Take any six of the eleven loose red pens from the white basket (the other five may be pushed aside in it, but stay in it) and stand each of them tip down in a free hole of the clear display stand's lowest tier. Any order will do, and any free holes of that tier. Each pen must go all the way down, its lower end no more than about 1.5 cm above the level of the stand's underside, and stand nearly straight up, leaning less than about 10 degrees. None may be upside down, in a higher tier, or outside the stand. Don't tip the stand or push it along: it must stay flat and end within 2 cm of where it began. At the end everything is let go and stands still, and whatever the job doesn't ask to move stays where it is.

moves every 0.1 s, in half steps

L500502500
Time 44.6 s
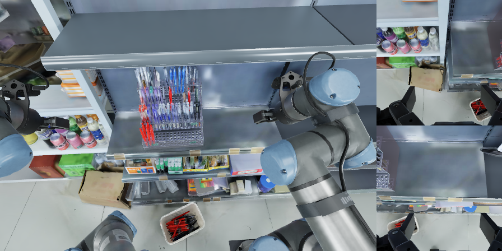C551 R571634363497589546600499508087 L389632353497587549600500505088

L501508497497504499500
L501518497496508498500
L501530495494514497500
L502538492493518495500
L505548488489522493500
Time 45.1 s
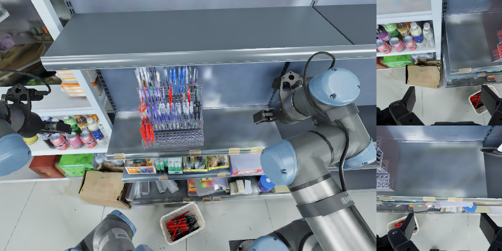C551 R571634363497589546600499508087 L390636352502589546600498498088

L506554487488526491500
L510558485490528490500
L513560483492532486500
L514562480494534485500
L518562478494536482500
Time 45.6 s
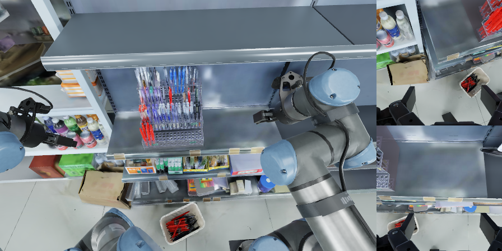C551 R571634363497589546600499508087 L393650348522591536596487473088

L521560476498538480500
L525556476500538477500
L526552478505538476500
L531548478508538474500
L532542479515536473500
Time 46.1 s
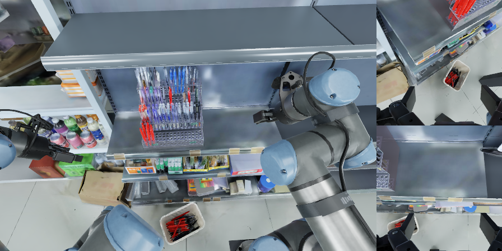C551 R571634363497589546600499508087 L399662343548583528580473446088

L533534481518534471500
L534528483521530472500
L532520484524528470500
L531514487527526471500
L527508491531522470500
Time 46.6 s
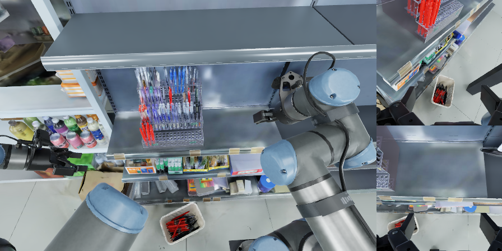C551 R571634363497589546600499508087 L406667340569567528560469426088

L527504494533518474500
L523498496534512476500
L520492498534510478500
L516490500534506478500
L513488502532504479500
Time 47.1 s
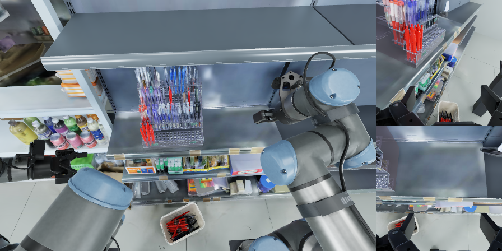C551 R571634363497589546600499508087 L411666339583544534546480414088

L509488504531502482500
L507486505529500486500
L506486506527498487500
L503486505524496489500
L500488504520496491500
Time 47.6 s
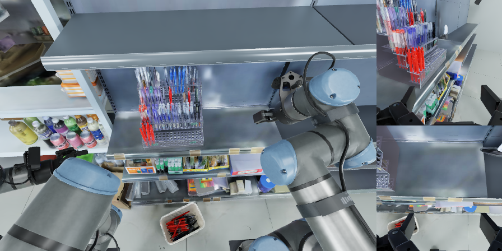C551 R571634363497589546600499508087 L413662340587524543545495411088

L498490504517496493500
L499494503511498496500
L499496503507498496500
hold
hold
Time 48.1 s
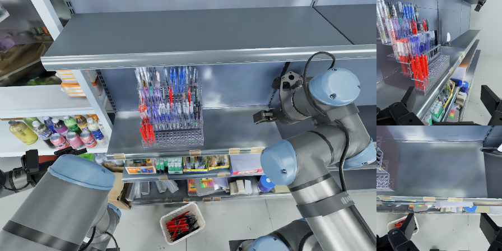C551 R571634363497589546600499508087 L412661340587518546547500412088

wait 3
R492504502
R473514509
R440530516497498502500
R406544522494498501500
R376558521494498501500
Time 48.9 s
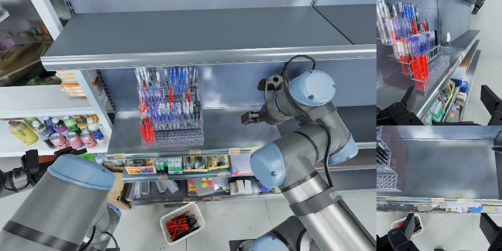C551 R560640365496590544600500509087 L412661340587518546547500412088

R351568514495498499500
R335574502
R324578486497496499500
R319578470
R323578452502494499500
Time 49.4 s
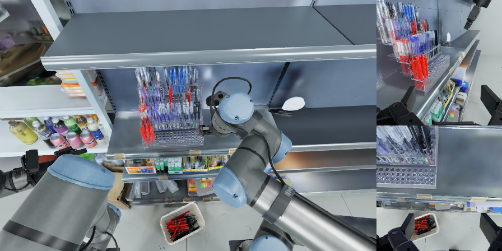C551 R522657363496591542599500511087 L412661340587518546547500412088

R332572440504496500500
R349566430504494500500
R369558428505496501500
R395548434505494501500
R422536445505496501500
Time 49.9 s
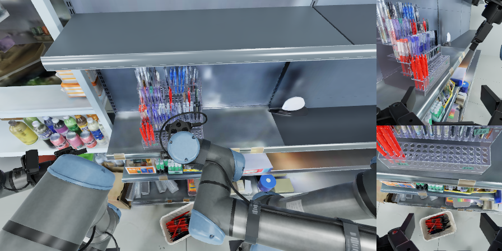C551 R491670348493589545599500515087 L412661340587518546547500412088

R454522464
R479510484
R495504496
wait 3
R497504502
R487512501499496498500
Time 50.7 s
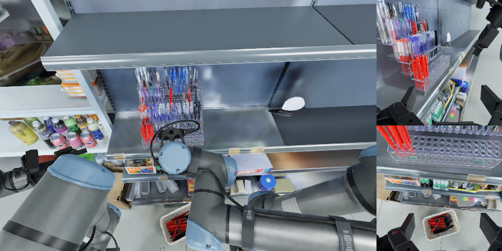C551 R487672345493588546599500516087 L412661340587518546547500412088

R471528503498490497500
R455546503496484493500
R443564505495480491500
R432582507493478488500
R426600508492472486500
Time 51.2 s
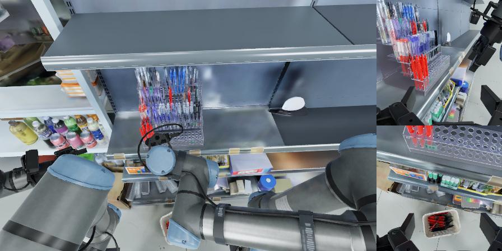C551 R475685346492591542595494529087 L412661340587518546547500412088

R422618508491468484500
R421634506492464486500
R427654505491462484500
R435670503489460485500
R444684502488456484500
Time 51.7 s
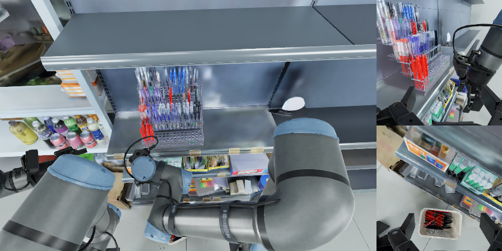C551 R458718347492594533582487556087 L412661340587518546547500412088

R458694499488454486500
R473704497489452485500
R491710492489450488500
R508712486489450488500
R527710480488450491500
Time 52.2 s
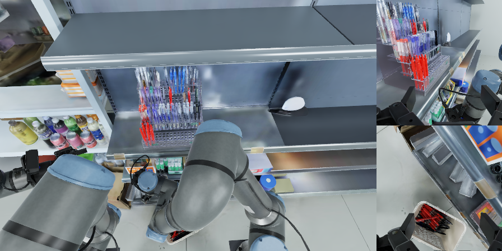C551 R454759346491597522556487582087 L412661340587518546547500412088

R547704473489450493500
R562698467490450494500
R577686461490450494500
R585670456489452497500
R595654452490454499500
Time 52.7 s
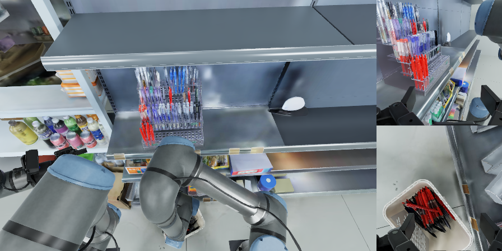C551 R469806337488599509517493598087 L412661340587518546547500412088

R600636449491458501500
R602620448493460500500
R602602448494462501500
R597586451494466501500
R589568454495470503500
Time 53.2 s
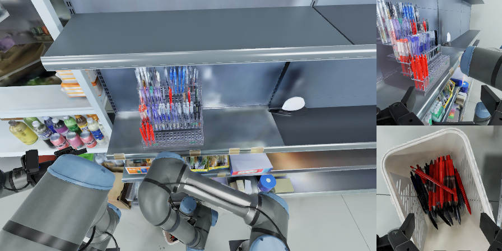C551 R491830326486599500487498599087 L412661340587518546547500412087

R576554459497476502500
R563540466497480502500
R548528475498486501500
R529516483498492501500
R514508492
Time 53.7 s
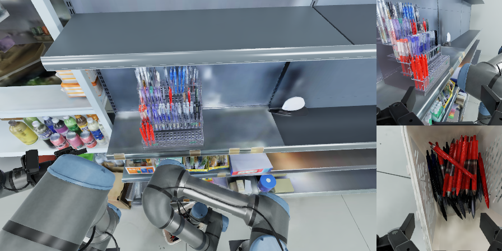C551 R502837320485599497475500597087 L412661340587518546547500412088

R503502498
hold
hold
hold
R500502500500500500460
R500502500500500500460
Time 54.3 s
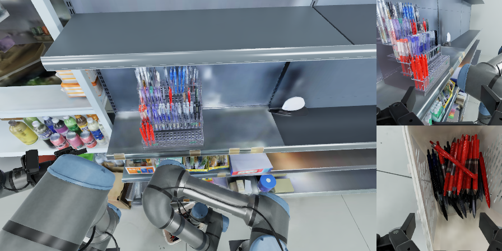C551 R503837319485599496475500597086 L412661340587518546547500412088

R500502500500500500460
R500502500500500500460
R500502500500500500463
R500502500500500500471
R500500500500500500487
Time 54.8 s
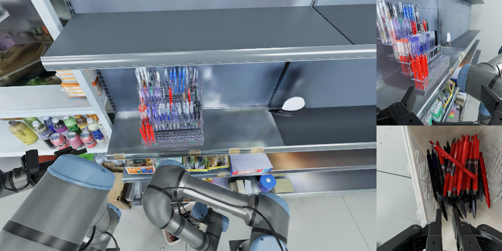C551 R502838320485599496475500597016 L412661340587518546547500412088

hold
hold
R496506500500494500500
R481522499502478496500
R461542500506458494500
R441558497508440491500
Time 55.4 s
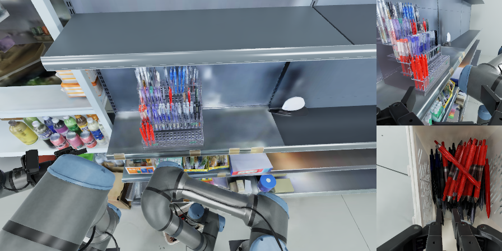C551 R498842319488599496459499591015 L412661340587518546547500412087

R424564495510428490500
R416568491509420488500
R412562488510420490500
R419552487507428492500
R435540487505442493500
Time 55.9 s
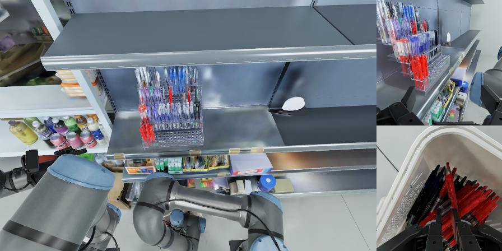C551 R480856317498600499416499554015 L412661340587518546547500412087

R457526490503462494500
R481512495502482496500
R496502498
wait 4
R500512500
R500524500
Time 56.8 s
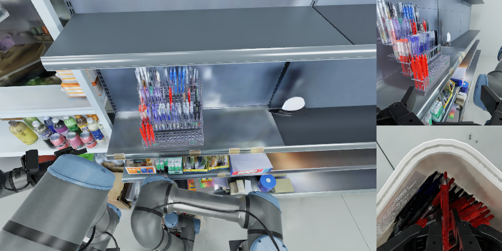C551 R477859316500600500410500543015 L412661340587518546547500412087

R500526500
R500520500
R500512500
R500512500
R502506499
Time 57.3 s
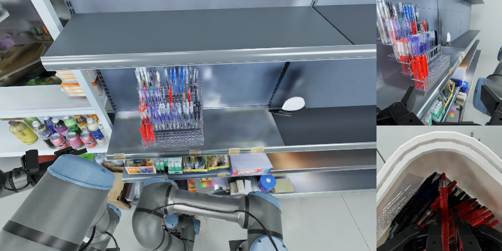C551 R476863316500600500410500543015 L412661340587518546547500412087

R502504499
R502502499500500500484
R500502500500500500484
R500502500500500500486
R500500500500500500491
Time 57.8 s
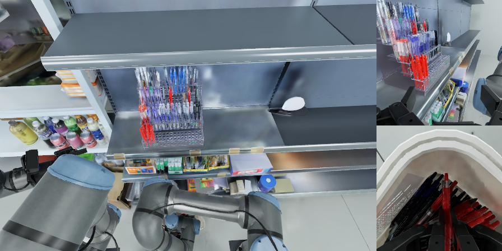C551 R477863316500600500410500543008 L412661340587518546547500412087

R500500500500500500491
R500500500500500500491
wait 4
R500488500
R500476500
R500472500
R502472503
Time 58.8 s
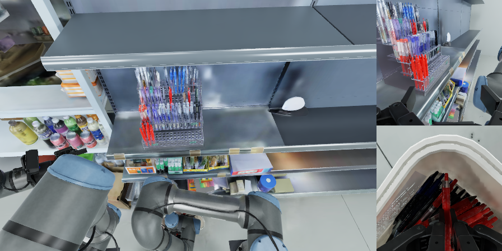C551 R477860316500600500410500543008 L412661340587518546547500412087

R509474508
R513470511
R514470513
R507478508
R508478509
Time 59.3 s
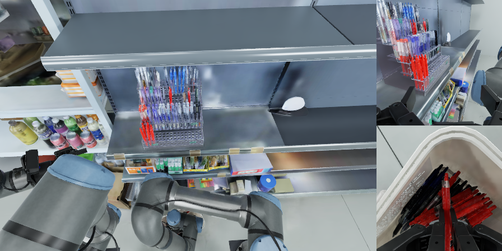C551 R480855318500600500410500543008 L412661340587518546547500412087

R508478509
R514470513
R513470511
R509478508
R503490505
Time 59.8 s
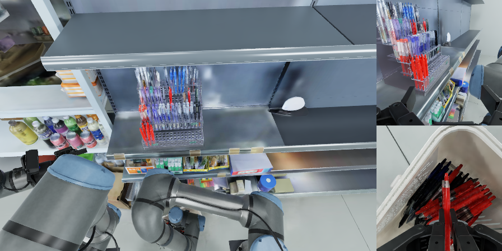C551 R483850320500600500410500543008 L412661340587518546547500412087

R498498504
R497498502
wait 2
R490490506502502503491
R467470519508506509491
R434436538514514517491
R400396555522524526491
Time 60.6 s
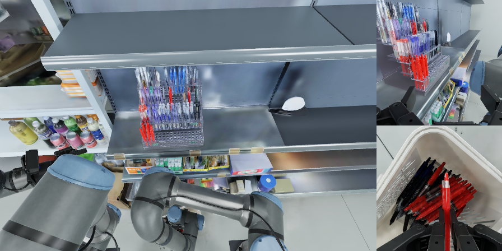C551 R475843324493600506413491548008 L412661340587518546547500412087

R375354567528532537491
R361312575532540548491
R354274579533546557491
R360236578530554568491
R412320548518536547491
